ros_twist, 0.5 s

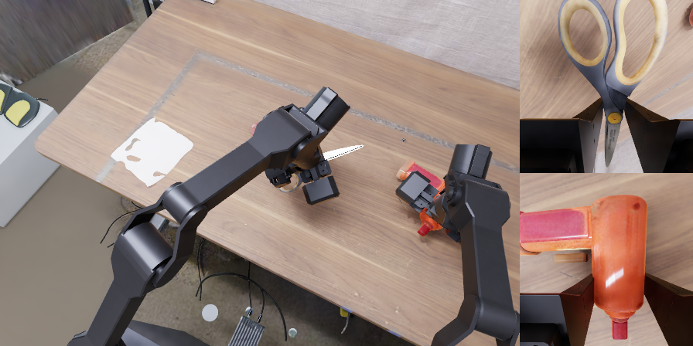R 550 -224 45, 33 -13 -94, -33 -94 1, 44. L 523 52 108, 41 -17 -90, 71 67 20, 20. Camera 152 2 771, 40 20 -90, 44 -90 0

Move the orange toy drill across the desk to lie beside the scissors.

right_twist: {linear: {x: 0.000, y: 0.000, z: 0.000}, angular: {x: 0.00, y: 0.00, z: 0.00}}
right_gripper: {position: 0.034}
left_twist: {linear: {x: 0.111, y: -0.009, z: -0.041}, angular: {x: -0.54, y: -0.16, z: 0.63}}
left_gripper: {position: 0.000}
